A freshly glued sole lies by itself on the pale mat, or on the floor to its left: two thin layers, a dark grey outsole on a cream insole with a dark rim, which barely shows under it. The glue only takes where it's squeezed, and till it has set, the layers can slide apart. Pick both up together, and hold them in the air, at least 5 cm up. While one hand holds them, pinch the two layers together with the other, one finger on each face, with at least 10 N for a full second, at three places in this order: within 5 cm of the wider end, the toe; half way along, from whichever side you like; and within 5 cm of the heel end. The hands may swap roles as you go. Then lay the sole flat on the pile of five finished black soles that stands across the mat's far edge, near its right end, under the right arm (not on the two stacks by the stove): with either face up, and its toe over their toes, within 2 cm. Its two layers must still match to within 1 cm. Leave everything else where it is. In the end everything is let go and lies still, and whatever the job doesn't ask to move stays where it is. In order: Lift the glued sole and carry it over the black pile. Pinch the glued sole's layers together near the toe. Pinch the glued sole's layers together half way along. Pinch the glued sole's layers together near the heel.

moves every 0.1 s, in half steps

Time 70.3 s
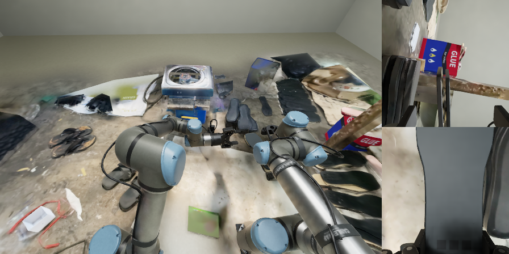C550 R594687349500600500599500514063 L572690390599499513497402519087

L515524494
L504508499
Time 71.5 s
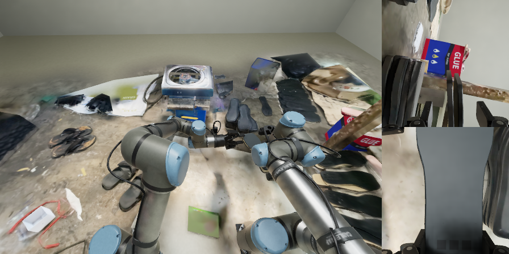C550 R591687349500600500599500514063 L577693390599500514497402521051

R476500496 L522502502498500500486
R486500498 L514502500500500500460
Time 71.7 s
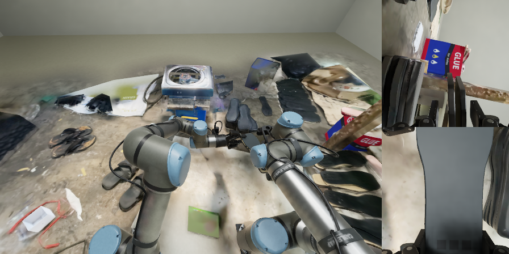C550 R589687349500600500599500514063 L579693390599500514497402521039

R494500499 L506500501500500500460
L500500500500500500462
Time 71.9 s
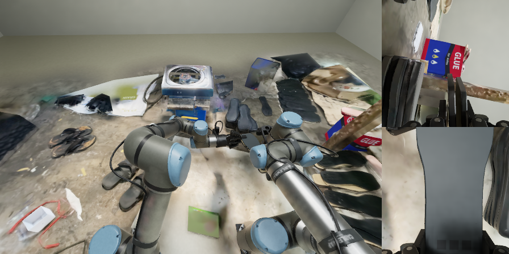C550 R588687349500600500599500514063 L579693390599500514497402521018

L500500500500500500478
L500500500500500500486
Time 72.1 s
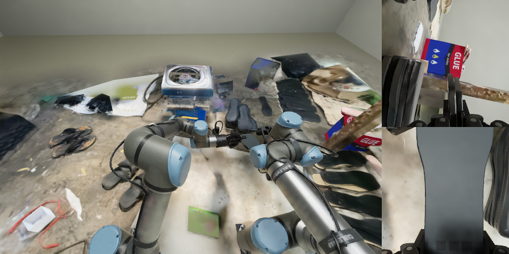C550 R588687349500600500599500514063 L579693390599500514497402521013

L500500500500500500487
L500500500500500500487
L500500500500500500487
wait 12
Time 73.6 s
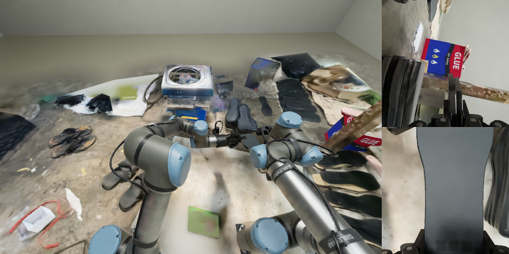C550 R588687349500600500599500514063 L579693390599500514497402521012

L498500500500500500540
R502500500 L498500500500500500540
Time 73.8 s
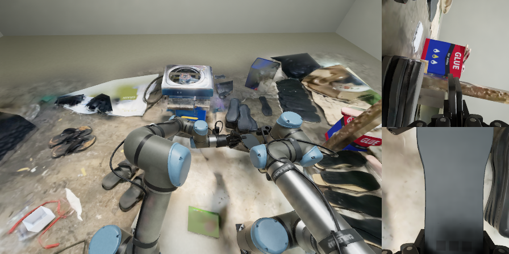C550 R588687349500600500599500514063 L579693390599500514497402521018

R498500510 L500496488500500500534
R496500522 L504490478500500500521
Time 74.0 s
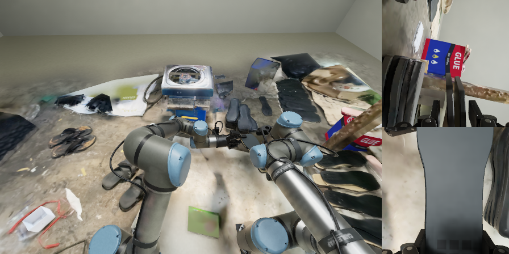C550 R588687349500600500599500514063 L579693390599500514497402521041

R493498531 L507484469500500500509
R493498531 L509482469
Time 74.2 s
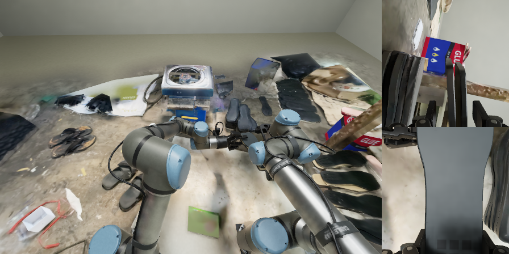C550 R588687352500600500599500514063 L580692387599500514497402521046

R493500531 L507484469
R493500531 L507484469
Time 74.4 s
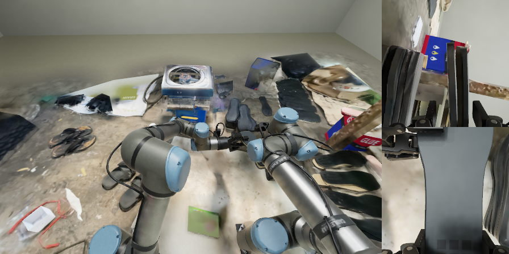C550 R587687355500600500599500514063 L581691384599500514497402521046

R493500531 L507484469
R493498531 L507482467
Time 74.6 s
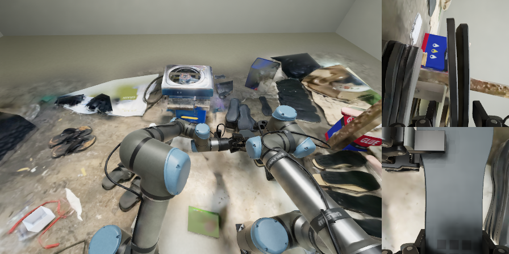C550 R587687357500600500599500514063 L581690382599500514497402521046

R494500523 L506486475
R495500519 L505488481500500500494
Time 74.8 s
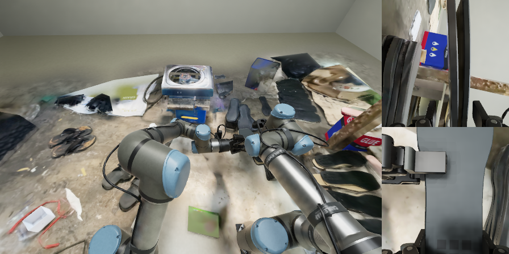C550 R586687359500600500599500514063 L582689379599500514497402521045

R496500513 L504492487500500500494
R498500512 L502494490500500500460
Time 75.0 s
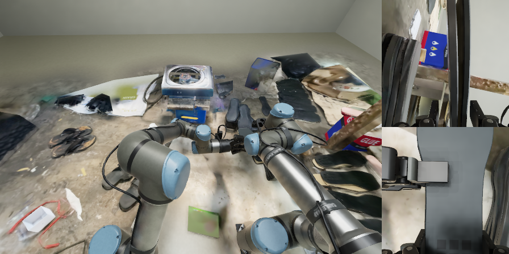C550 R586687361500600500599500514063 L582688378599500514497402521038

R499500506 L501496494500500500460
L500496498500500500463
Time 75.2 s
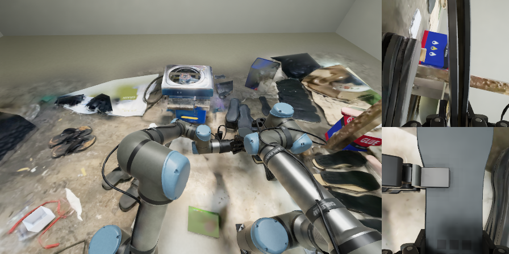C550 R586687361500600500599500514063 L582688378599500514497402521018

L500496498500500500478
L500498498500500500485
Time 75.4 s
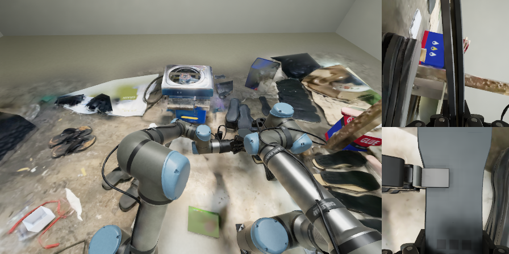C550 R586687361500600500599500514063 L582688378599500514497402521014

L500496498500500500485
L500498498500502500486
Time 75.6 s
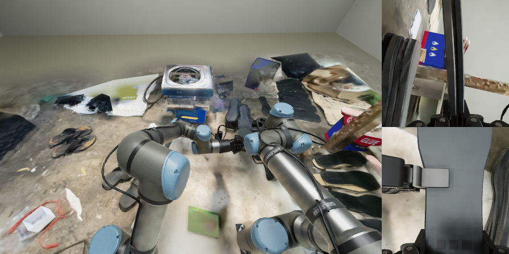C550 R586687361500600500599500514063 L582688378599500514497402521013

hold
hold
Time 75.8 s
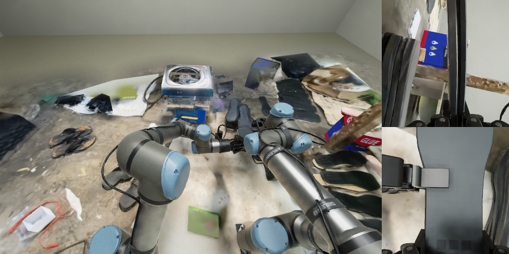C550 R586687361500600500599500514063 L582688378599500514497402521013

hold
hold
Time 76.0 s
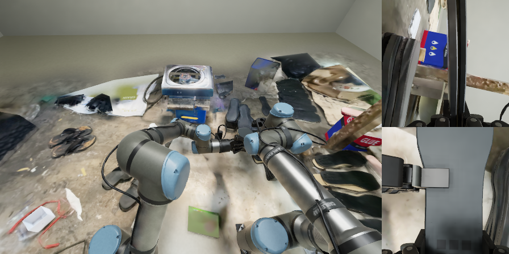C550 R586687361500600500599500514063 L582688378599500514497402521013

hold
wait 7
L500502498500500500540
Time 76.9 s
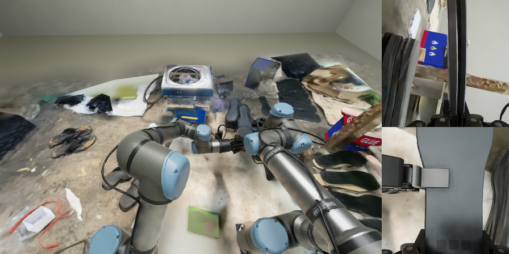C550 R586687361500600500599500514063 L582688378599500514497402521013

R502500500 L498502498500500500540
R513500506 L487500492504500501540
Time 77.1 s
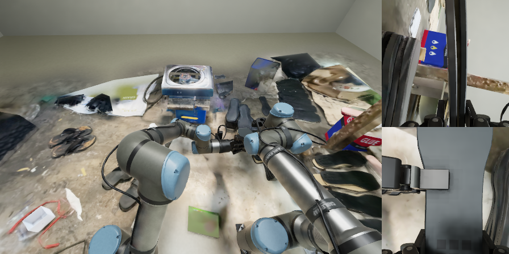C550 R586687361500600500599500514063 L582688378599500514497402521031

R522500512 L478496488506500501533
R530500515 L470496485508500501520
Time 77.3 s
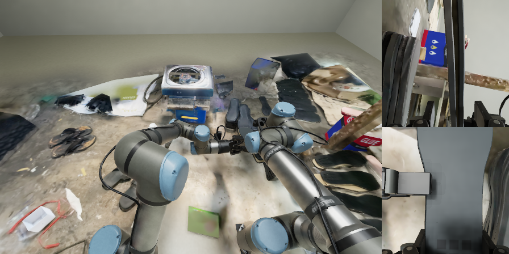C550 R588687362500600500599500514063 L580687376599500514498402519054

R524500514 L474496488506500501508
R519500519 L481494483510500502500
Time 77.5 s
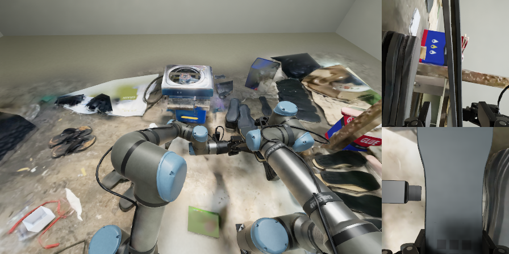C550 R590687364500600500599500514063 L577687375599500513498401517058

R512500526 L487492478512500500500
R508500526 L494492477514498500500
